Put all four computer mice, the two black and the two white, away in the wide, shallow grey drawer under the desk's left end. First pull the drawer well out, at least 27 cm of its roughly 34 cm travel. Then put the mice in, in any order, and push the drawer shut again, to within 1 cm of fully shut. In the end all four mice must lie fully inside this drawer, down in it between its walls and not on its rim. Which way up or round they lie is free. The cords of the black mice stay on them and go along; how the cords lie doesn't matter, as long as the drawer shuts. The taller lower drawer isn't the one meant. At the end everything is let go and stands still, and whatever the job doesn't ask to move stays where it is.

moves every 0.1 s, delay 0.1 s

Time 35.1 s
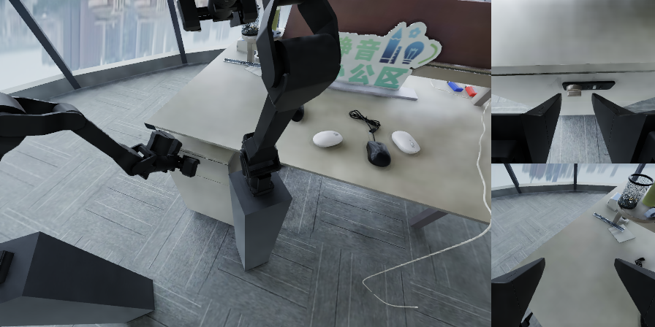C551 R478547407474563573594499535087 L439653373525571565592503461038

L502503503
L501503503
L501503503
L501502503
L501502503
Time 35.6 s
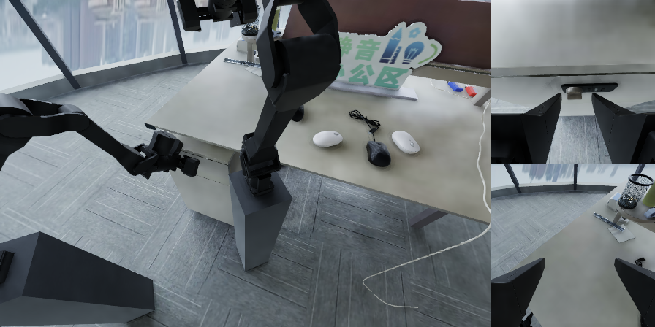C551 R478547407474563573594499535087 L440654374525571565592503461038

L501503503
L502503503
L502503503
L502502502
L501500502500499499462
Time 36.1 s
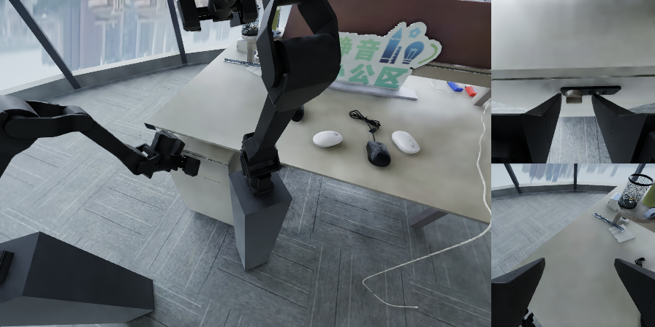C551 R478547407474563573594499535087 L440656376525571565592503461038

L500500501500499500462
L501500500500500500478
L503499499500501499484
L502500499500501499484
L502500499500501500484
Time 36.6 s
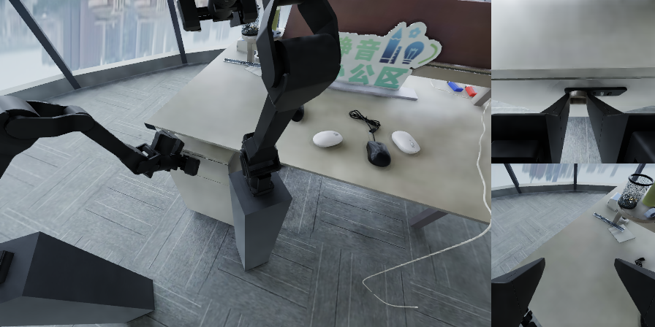C551 R478547407474563573594499535087 L439656376524571566593504463017

L502500499
L503499500
L502500499
L503499500
L502499499
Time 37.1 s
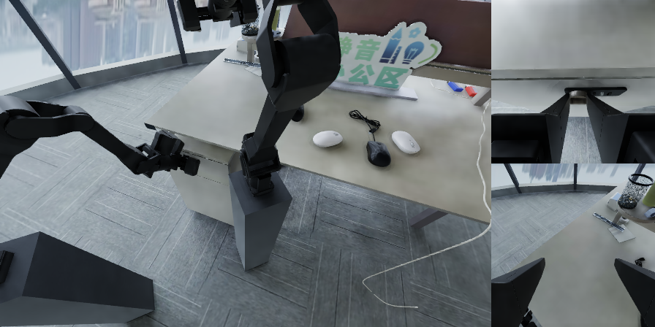C551 R478547407474563573594499535087 L439656376524571566593503463017

hold
L502500499
L502501499
L500500493
L497499489499500500490
L495501484498500500490
L497499485498501500490
L495500485
L496500485498500501490
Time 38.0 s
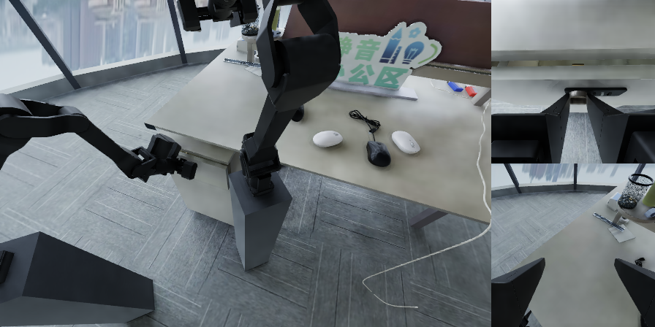C551 R478547407474563573594499535087 L437656371523573564593503463017

L496499485
L496500486498501500490
L496500486498501500490
L496499486
L496499485498500500490
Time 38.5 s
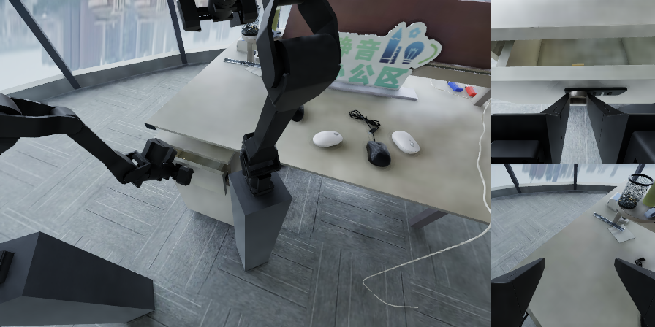C551 R478547407474563573594499535087 L434656364523575562593502463017

L496499486
L496499486498501500490
L496500485
L496499485498500501490
L496498488
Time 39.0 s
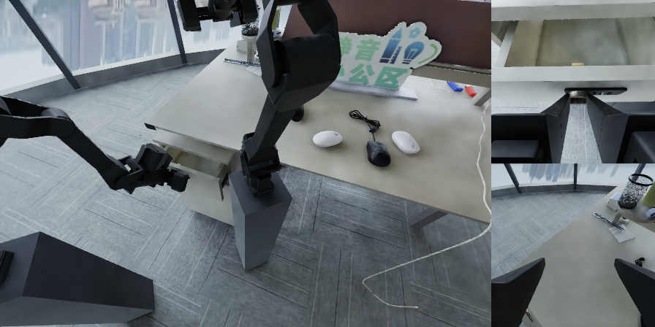C551 R478547407474563573594499535087 L432656357522577560593502463017

L496499487
L496499486499501500490
L495499486
L496499486498501500490
L496498487
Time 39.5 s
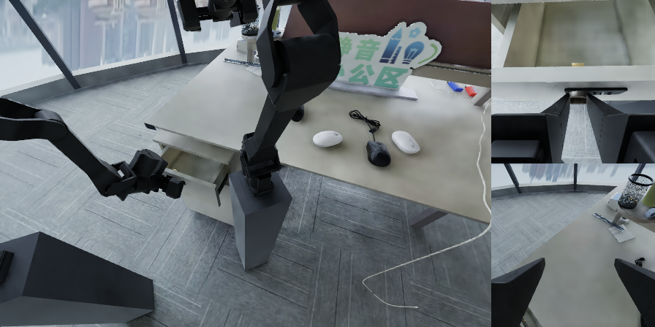C551 R478547407474563573594499535087 L429656350522579558593502462017

L496498486499498501490
L495499486500496501490
L497498488
L496498488499501499490
L496498488498502499490
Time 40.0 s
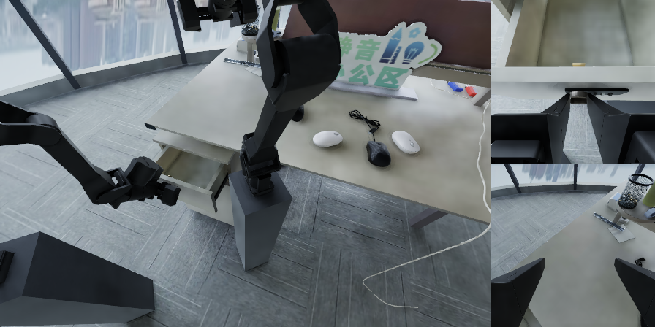C551 R478547407474563573594499535087 L426656343519580557593504465016

L496498487
L496498486499501500490
L496498486
L496498486499500500490
L496498488499500500490
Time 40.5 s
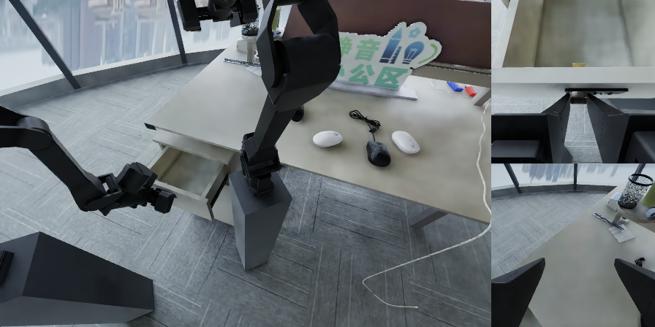C551 R478547407474563573594499535087 L423656336520582554593502463016

L497498489
L496498489499500499490
L496498488
L495498487499500500490
L495498487499500500490
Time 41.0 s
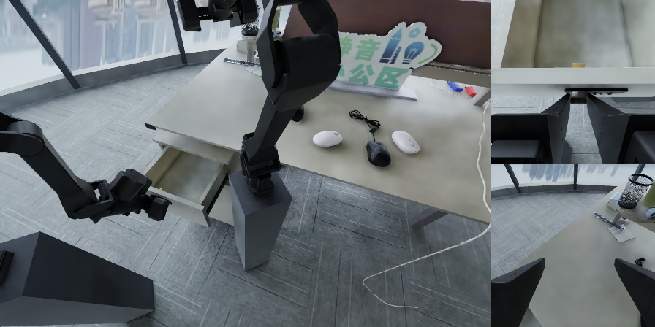C551 R478547407474563573594499535087 L421656329520584551593501463016

L496498487499500500490
L496498488499499500490
L496498488
L497498489499500500490
L496498489
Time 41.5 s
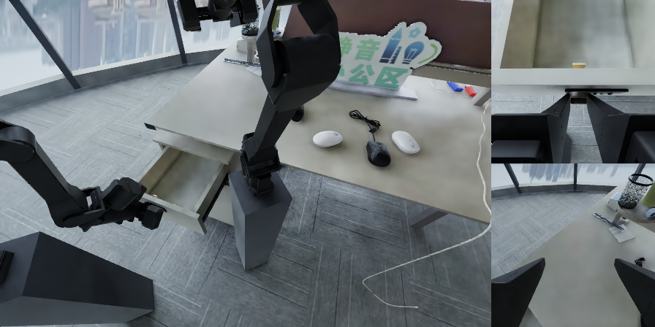C551 R478547407474563573594499535087 L418656322518585549593501463016

L496498489499500500490
L495499487
L496500487499500500490
L495501487
L496500487499500500490
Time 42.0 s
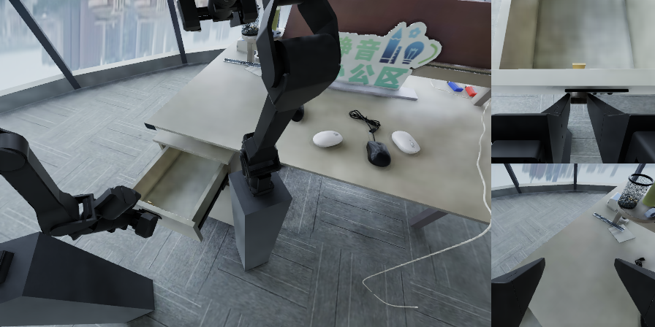C551 R478547407474563573594499535087 L416656316518586547593501463016

L495500487
L496500488499500499490
L496500489
L496500490498500500490
L496500490
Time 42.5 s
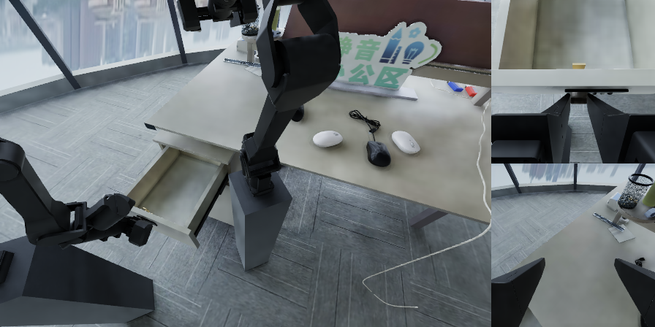C551 R478547407474563573594499535087 L413656310518587546593501463016

L497500492
L497500492
L497500493
L498500494499500500490
L498500495
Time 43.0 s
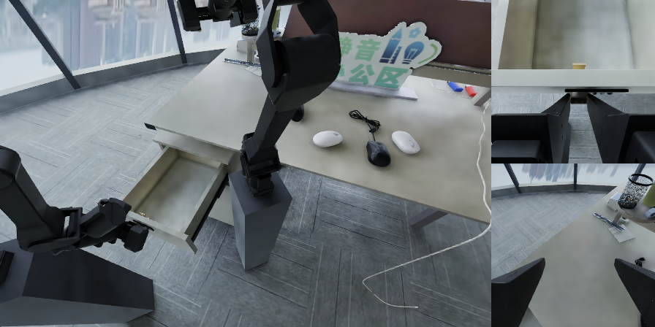C551 R478547407474563573594499535087 L412656307518587545593500463016

L498500495
L498500495500500499490
L498500495
L498500495
L499500496499500500490
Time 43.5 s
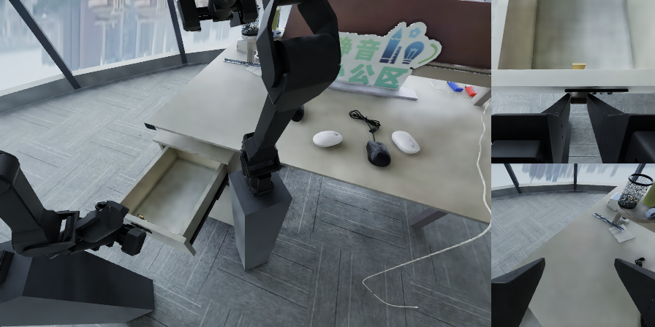C551 R478547407474563573594499535087 L411656305518587545593500463016

L499500496
L498500495
L497501495
L498501496499500500490
L498500496
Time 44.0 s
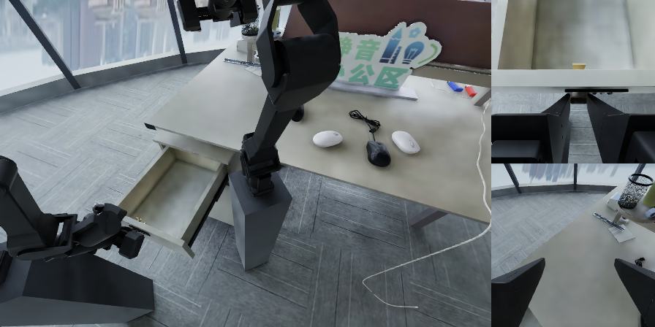C551 R478547407474563573594499535087 L410656303518587545593500463016

L498500495
L500500496
hold
hold
hold
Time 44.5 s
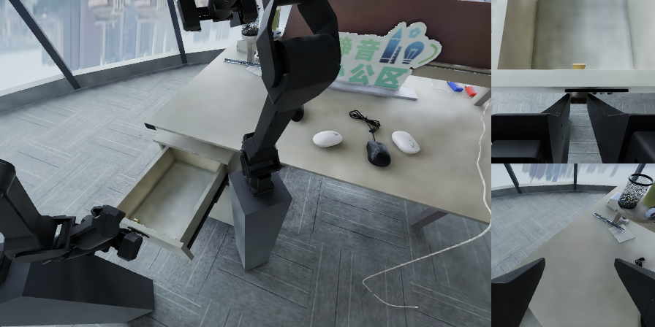C551 R478547407474563573594499535087 L410656301518588545593500463016

hold
R502500502
R509502507499501498500
R519504514498503495500
R528507519497505492500
R539509524495506490500
R550511527494506490500
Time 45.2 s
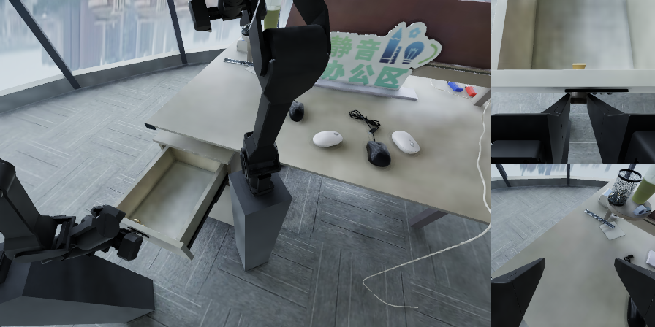C551 R487549413482567572595493530087 L410656301518588545593500463016

R561514527493507489500
R571517525491508489500
R581519520489508489500
R590523514487507490500
R597527505486507492500
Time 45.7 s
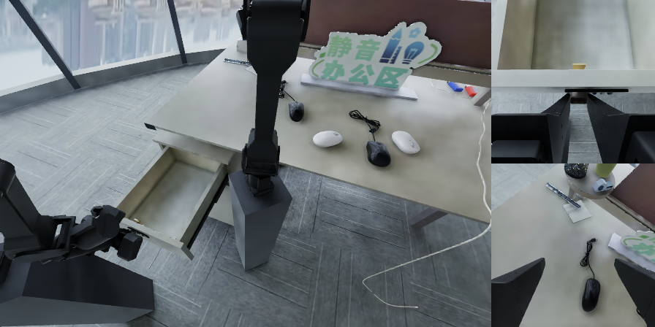C551 R522557424504579561596480520087 L410656301518588544593500463016

R601528494486508494500
R603531482486507496500
R603533470486507498500
R601534458487507500500
R594535448488506502500
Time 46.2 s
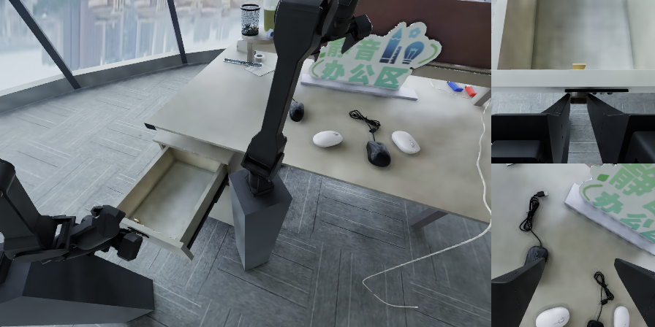C551 R573573416516591539596477513087 L410656301518588544593500463016

R586535440489505504500
R575534434491505505500
R565533431493504505500
R554531431495504505500
R542528436496503506500
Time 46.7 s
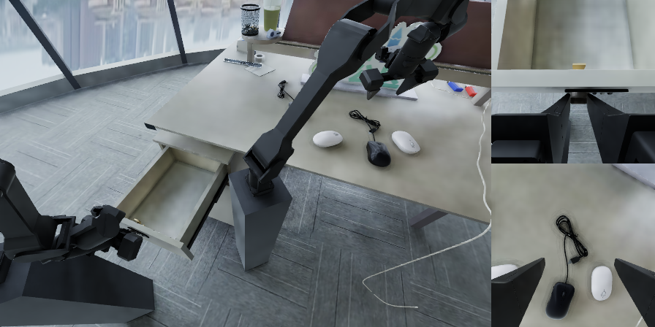C551 R611590384511597523599487507087 L410656301518588544593500463016

R532523444498503505500
R522519454499502504500
R515514466499501503500
R508509480
R503503492
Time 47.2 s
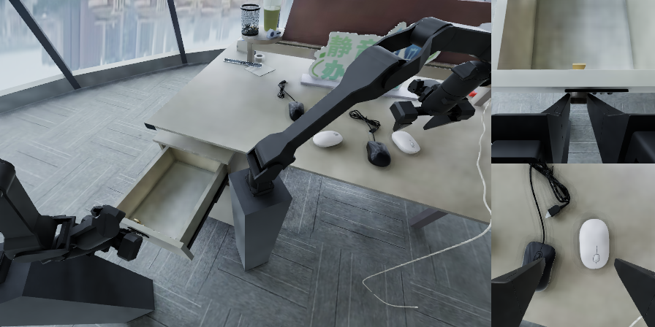C551 R624600360504598519600495503087 L410656301518588544593500463016

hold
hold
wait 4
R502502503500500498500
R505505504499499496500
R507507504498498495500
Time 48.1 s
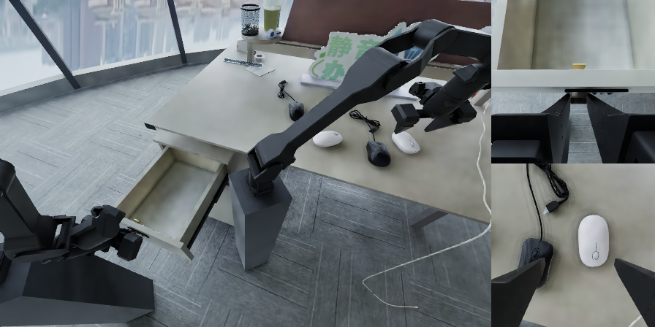C551 R625601360506598519600494504087 L410656301518588544593500463016

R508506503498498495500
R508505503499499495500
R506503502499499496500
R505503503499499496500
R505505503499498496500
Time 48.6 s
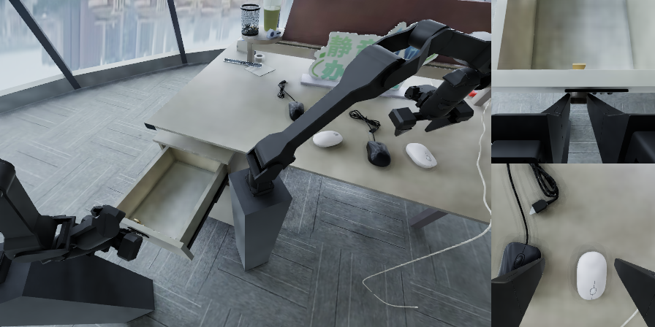C551 R628604362513598517599486506087 L410656301518588544593500463016

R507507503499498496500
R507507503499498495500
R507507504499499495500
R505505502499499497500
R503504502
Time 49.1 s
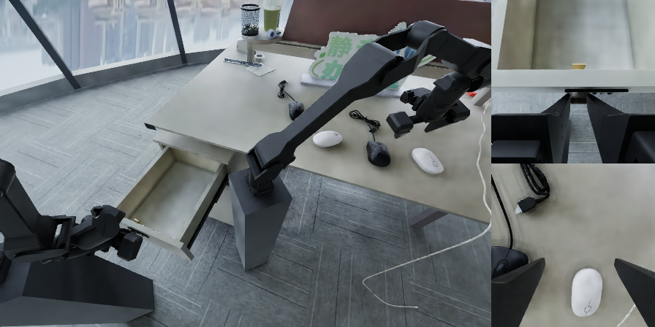C551 R631607364519597516597479510087 L410656301518588544593500463016

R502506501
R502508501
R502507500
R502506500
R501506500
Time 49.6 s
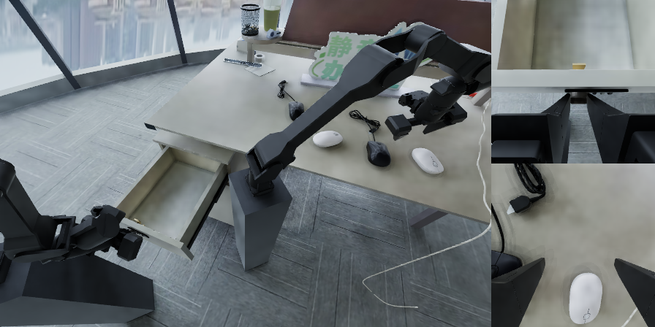C551 R632610364520597516597478510087 L410656301518588544593500463016

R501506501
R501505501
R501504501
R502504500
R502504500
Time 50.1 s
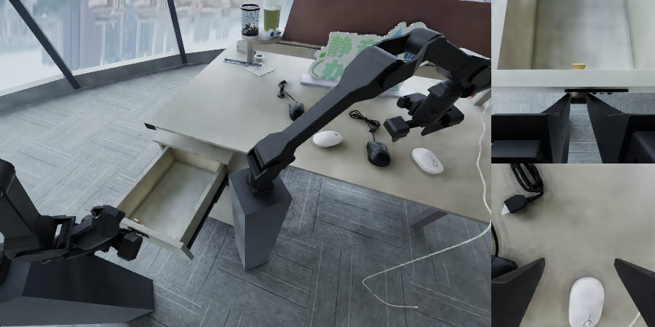C551 R632612365520597516597478510087 L410656301518588544593500463016

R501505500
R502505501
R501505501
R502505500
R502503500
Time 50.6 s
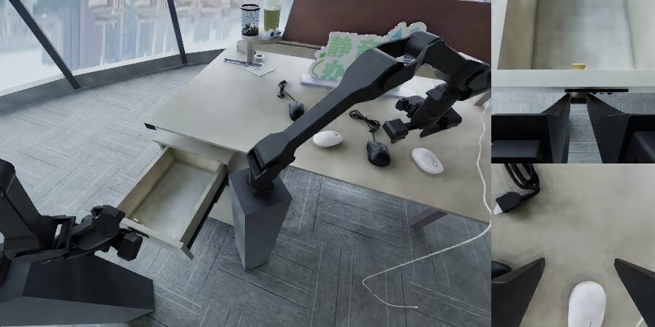C551 R633615365520597516597479510087 L410656301518588544593500463016

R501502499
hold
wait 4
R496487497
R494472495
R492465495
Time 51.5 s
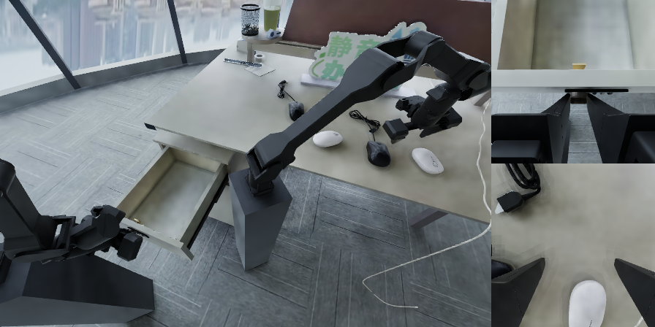C551 R632613364519597516597479510087 L410656301518588544593500463016

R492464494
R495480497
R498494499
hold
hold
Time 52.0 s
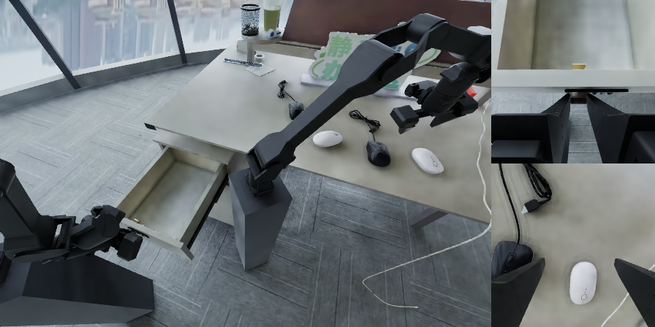C551 R630601363520597516597478510087 L410656301518588544593500463016

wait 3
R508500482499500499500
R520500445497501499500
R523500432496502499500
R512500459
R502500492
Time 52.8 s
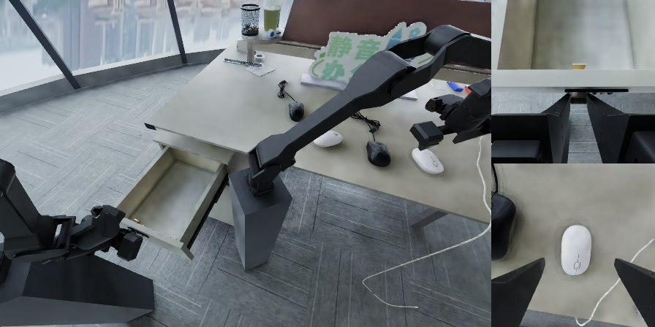C551 R637602344521597512597478509087 L410656301518588544593500463016

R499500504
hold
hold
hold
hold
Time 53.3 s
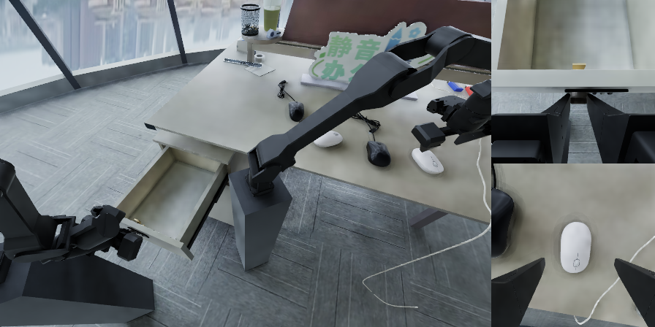C551 R637602344521597512597478510087 L410656301518588544593500463016

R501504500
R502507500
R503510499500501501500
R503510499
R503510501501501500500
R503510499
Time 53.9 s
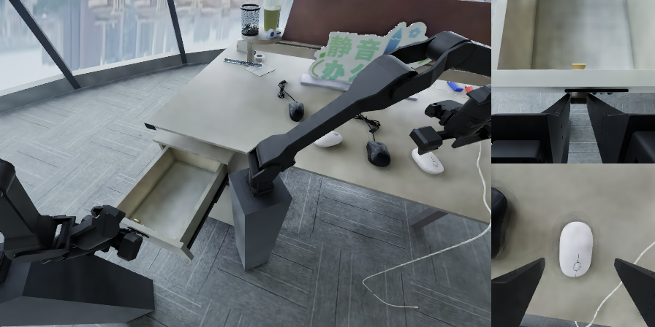C551 R638605344521597512597478509087 L410656301518588544593500463016

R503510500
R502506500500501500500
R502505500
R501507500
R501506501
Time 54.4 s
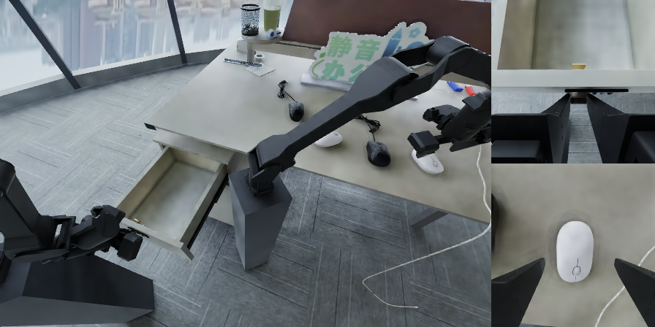C551 R639609344521597513597477507087 L410656301518588544593500463016

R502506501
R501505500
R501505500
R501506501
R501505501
